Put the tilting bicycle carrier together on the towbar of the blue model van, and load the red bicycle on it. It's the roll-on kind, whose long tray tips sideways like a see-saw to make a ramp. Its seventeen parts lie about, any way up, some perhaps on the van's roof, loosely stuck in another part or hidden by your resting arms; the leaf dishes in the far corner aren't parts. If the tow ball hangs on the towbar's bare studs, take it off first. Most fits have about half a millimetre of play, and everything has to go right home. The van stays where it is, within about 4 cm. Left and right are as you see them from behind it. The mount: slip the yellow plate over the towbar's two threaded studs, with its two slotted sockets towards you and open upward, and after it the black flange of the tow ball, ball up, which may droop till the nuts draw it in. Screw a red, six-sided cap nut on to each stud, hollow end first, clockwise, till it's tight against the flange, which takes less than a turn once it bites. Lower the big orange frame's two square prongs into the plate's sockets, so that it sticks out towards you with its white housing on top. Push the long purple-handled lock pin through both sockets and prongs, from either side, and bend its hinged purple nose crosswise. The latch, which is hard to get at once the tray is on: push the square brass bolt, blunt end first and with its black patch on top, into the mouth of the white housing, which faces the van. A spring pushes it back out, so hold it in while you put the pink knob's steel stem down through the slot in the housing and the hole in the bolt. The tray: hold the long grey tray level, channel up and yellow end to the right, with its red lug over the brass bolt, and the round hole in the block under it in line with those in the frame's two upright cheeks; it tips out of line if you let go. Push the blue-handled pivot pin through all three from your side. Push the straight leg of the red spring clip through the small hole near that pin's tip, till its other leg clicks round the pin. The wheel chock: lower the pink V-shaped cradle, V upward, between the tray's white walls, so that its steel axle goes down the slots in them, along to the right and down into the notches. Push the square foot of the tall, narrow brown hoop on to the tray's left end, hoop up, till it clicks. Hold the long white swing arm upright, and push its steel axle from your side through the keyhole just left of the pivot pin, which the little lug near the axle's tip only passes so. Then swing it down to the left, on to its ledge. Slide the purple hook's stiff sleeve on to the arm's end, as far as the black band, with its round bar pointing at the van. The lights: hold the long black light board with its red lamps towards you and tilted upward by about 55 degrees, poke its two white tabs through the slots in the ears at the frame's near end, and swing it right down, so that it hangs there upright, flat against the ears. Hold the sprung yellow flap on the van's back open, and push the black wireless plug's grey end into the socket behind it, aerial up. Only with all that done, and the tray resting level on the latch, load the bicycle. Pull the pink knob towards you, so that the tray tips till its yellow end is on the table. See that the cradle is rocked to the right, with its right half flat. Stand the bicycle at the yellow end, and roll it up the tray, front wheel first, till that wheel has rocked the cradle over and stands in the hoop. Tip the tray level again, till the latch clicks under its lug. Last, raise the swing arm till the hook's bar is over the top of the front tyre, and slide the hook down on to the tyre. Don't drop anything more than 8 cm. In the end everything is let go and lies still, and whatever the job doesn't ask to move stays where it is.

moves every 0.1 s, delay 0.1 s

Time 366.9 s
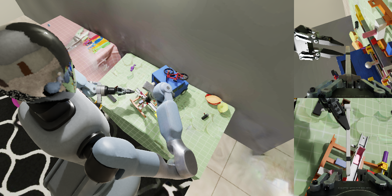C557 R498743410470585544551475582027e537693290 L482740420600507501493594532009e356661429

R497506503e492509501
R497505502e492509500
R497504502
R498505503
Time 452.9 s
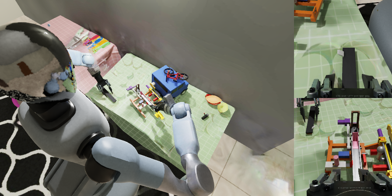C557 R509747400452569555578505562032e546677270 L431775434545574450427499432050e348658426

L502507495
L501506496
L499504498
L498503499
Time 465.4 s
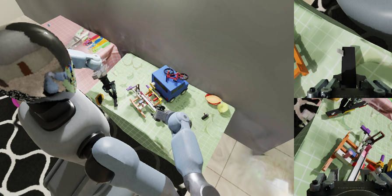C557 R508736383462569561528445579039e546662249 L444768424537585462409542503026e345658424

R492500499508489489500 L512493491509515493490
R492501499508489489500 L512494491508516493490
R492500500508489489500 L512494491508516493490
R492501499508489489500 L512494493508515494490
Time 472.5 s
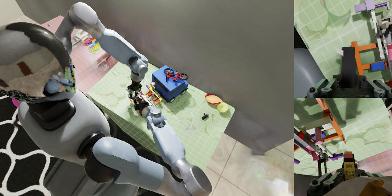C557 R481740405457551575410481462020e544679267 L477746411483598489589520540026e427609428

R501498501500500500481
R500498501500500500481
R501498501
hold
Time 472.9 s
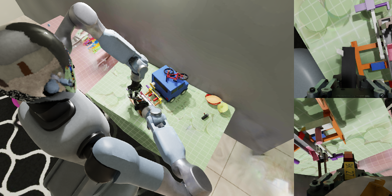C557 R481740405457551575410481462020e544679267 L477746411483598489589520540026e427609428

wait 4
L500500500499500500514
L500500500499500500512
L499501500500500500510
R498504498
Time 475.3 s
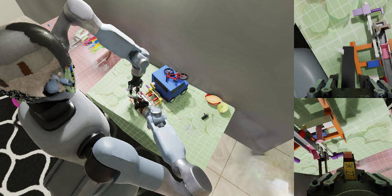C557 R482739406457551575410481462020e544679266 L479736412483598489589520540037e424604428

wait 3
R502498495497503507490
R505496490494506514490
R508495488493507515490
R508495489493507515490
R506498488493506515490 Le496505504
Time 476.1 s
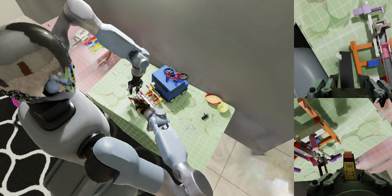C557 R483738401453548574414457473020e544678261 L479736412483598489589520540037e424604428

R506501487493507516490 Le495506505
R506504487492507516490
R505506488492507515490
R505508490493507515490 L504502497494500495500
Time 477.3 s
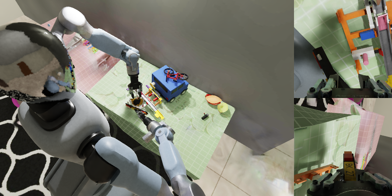C557 R482747389444536575464408517020e538680252 L486745404512585448595505531037e406624439

R498515497492507515490 L505519496485499489500
R498515499492507515490 L503513499492499494500
R498514500493507515490 L499507504
R497515500492508516490 L501499502
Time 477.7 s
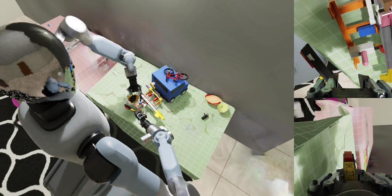C557 R480753388444531577488405530020e535685252 L487750402520576438595500531037e404634440

R496515501492507516490 L501500502
R496515502492507515490 L501500502
R496515503492507515490 L499501502
R494514504492507516490
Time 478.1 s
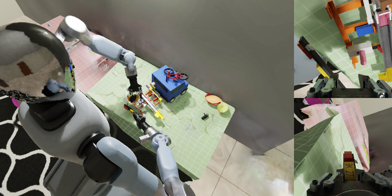C557 R477758389445526580518411542020e532690253 L487749402521576438595500531037e404634440

R495514505492507516490
R494513505492507515490
R495513506492507515490
R494511508492506515490
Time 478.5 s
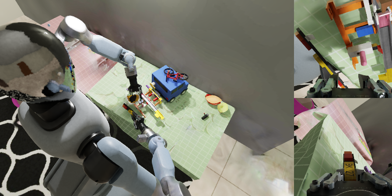C557 R474761392447523582540422548020e528695255 L487750402521576438595500531037e403634440

R494510509492506515490
R494508510493507516490
R495508510493507515490
R498506506495504508490
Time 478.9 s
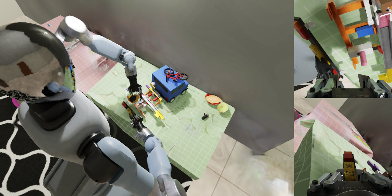C557 R471764396450520584562440551020e525699258 L487750402520576438595500531037e403634440

R504503505498501502490
R508501506
R509500507500501501490
R508500506
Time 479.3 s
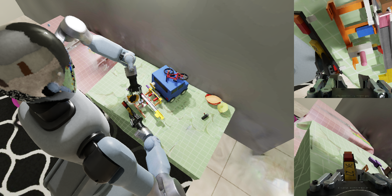C557 R472765397450520584564442551020e525700259 L487750402520576438595500531037e403634440

R507501505
R508500506
R508500506500501500490
R507500505
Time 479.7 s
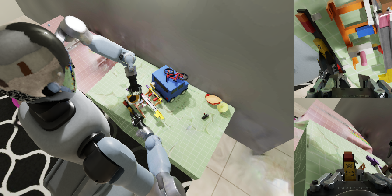C557 R473765399451520585564443551020e525700260 L487750402520576438595500531037e403634440

R504501503
R503500502
R503500501
R503500501
R503500501
R503500501
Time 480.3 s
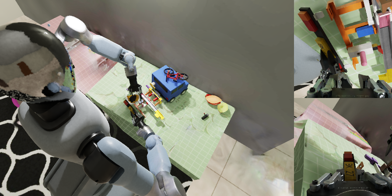C557 R474765399451520585564443551020e525701261 L487750402520576438595500531037e403634440

R502500501
hold
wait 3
R502500501
R503500502499501500490
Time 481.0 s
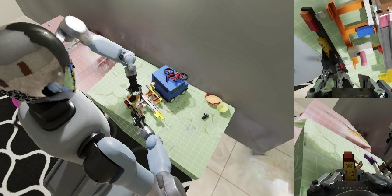C557 R475765400451520585565443551020e525701261 L487750402520576438595500531037e403634440

R504500503
R502499502
R502499502
R503500502
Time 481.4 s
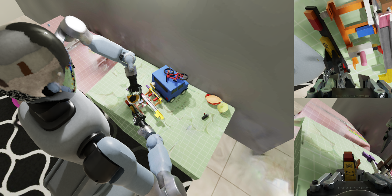C557 R476765401452521585565443551020e525700261 L487750402520576438595500531037e403634440

R503500503
R503499504
R503499503
hold
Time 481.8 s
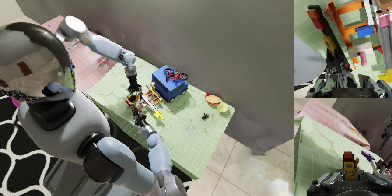C557 R477766401452521585565443551020e525700262 L487750402520576438595500531037e403634440

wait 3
R501499502
R502499503
R503499503
R504499503
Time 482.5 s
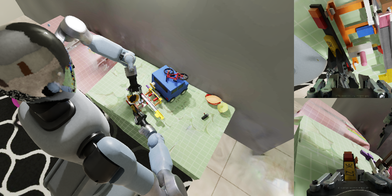C557 R478766402452521585565443551020e526701263 L487750402520576438595500531037e403634440

R503499502
R501499501
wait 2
R501499501501500499490
R501499501502500498490
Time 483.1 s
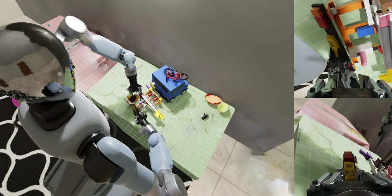C557 R478766402452521585564443551020e526701263 L487750402520576438595500531037e403634440

R501500501503500497490
R501501501504501495490
R501501501506501493490
R501501501506500493490
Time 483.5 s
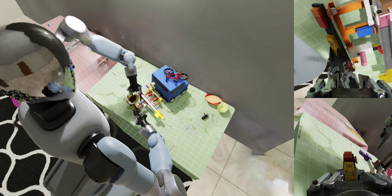C557 R478766403453519586559434547020e525701263 L487750402520576438595500531037e403634440

R500502501506500492490
R501502501507500491490
R501502501508500491490
R501502500507501491490
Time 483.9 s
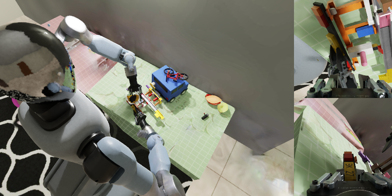C557 R478767403455516588551424540020e523702263 L487750402520576438595500531037e403634440

R501502500507501491490
R500502500507500491490
R500503500506500492490
R500503500506500492490
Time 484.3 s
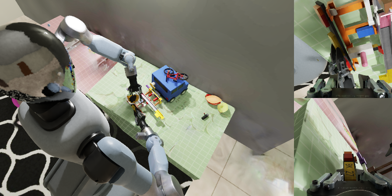C557 R479767403458513590540414531020e522704263 L487750402520576438595500531037e403634440

R500503500505500493490
R500502500504500495490
R500502500503500496490
R500502500503500497490
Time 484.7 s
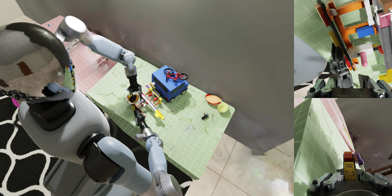C557 R479768403458511590534410527020e521705264 L487750402520576438595500531037e403634440

hold
hold
hold
hold
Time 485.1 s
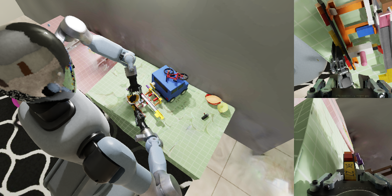C557 R479768403458510590533409526020e521705264 L487750402520576438595500531037e403634440

R500499500500500499514
R500499500500500499512
R499499500500500500510
R499501498
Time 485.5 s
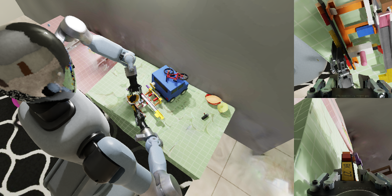C557 R479768404459510591533409525030e521705264 L487750402520576438595500531037e403634440

R499502498
R499502498
R499501499
hold
hold
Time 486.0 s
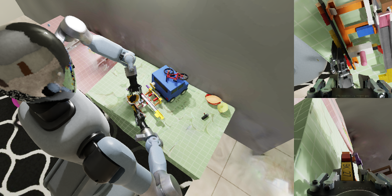C557 R479768403459510591533409525030e521705264 L487750402520576438595500531037e403634440

hold
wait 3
R503496490500500500511
R507492481500500500511
R509490478500500500508
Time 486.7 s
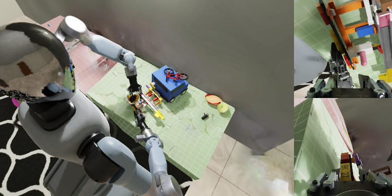C557 R481767399459511590533409526039e522702261 L487750402520576438595500531037e403634440

R507487479
R515483483
R524481488
R529482494501501500500
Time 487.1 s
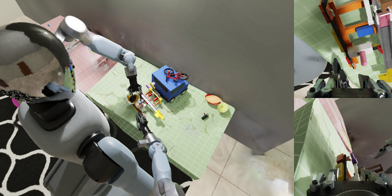C557 R487761391458511590533409526041e526696253 L487750402520576438595500531037e403634440

R528484496500502501500
R527487496498508506500
R528488496496512509500
R523491495495513510500
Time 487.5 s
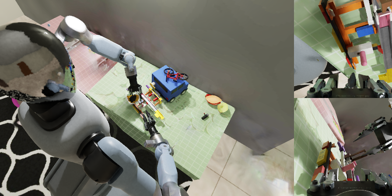C557 R501755389470511595546414524041e528690248 L487750402520576438595500531037e403634440

R525489497496513510500
R524490497496513510500
R526491497495513510500
R525491497495513511500
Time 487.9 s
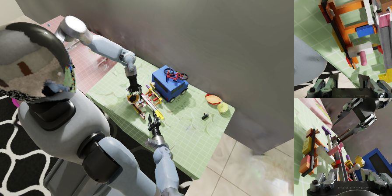C557 R511753388486515598561423520041e528687243 L487750402520576438595500531037e403634440

R526491498496513510500
R525493499496513510500
R527493499495513510500
R527493499495513510500
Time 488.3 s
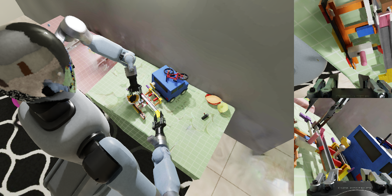C557 R523750387503521598576436512041e529683239 L487750402520576438595500531037e403634440

R527492499496513510500
R526493499496513511500
R527494500495513510500
R527494501495513510500
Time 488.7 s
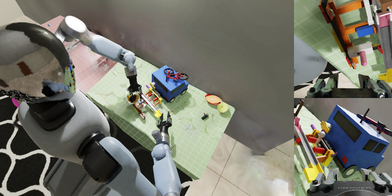C557 R535749386519531593586449499041e529681237 L487750402520576438595500531037e403634440

R527493501496513510500e496503498
R528493501496513510500e495505499
R527496500496514510500
R528495501496514510500
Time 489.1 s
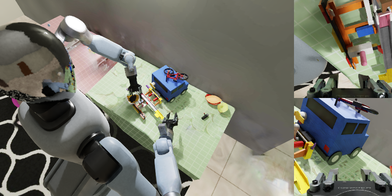C557 R547748385532542585591463484041e528682237 L487750402520576438595500531037e403634440

R528495502496513510500
R531494503496513509500
R531496502496514510500
R531496502496514510500
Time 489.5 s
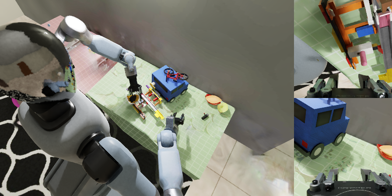C557 R558748385540554574592476468041e528686241 L487750402520576438595500531037e403634440

R532498501496514509500
R533499501496514509500
R533501501495514510500e509506523
R534501501495515510500e513502526
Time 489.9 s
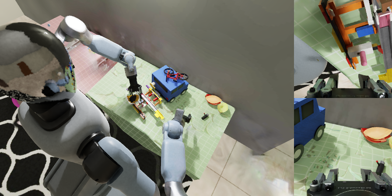C557 R571749385545567559585489449041e529691250 L487750402520576438595500531037e403634440

R534501501495514509500
R531505501495513509500
R533506499495515510500
R532508499495515510500
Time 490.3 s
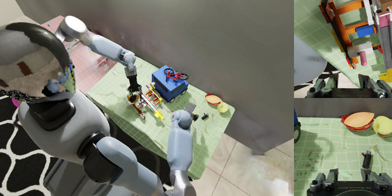C557 R581751385544577547575497435041e533692260 L487750402520576438595500531037e403634440

R532510499495514509500
R529517498495513509500e515490529
R526521497495512508500e512491527
R518515497496507504500
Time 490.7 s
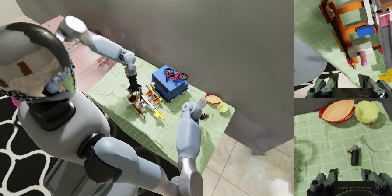C557 R591757385540585533562502422041e539689270 L487750402520576438595500531037e403634440

R508514497498503501500
R501517497
R499518497e508488500
R499515497e511484500
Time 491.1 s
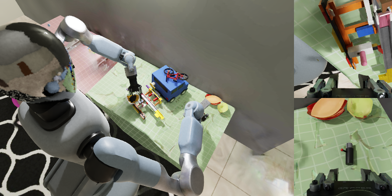C557 R592763385539586532560502420041e540687273 L487750402520576438595500531037e403634440

R504509496
R501509498
R501508498e507490502
R500508499e508487502
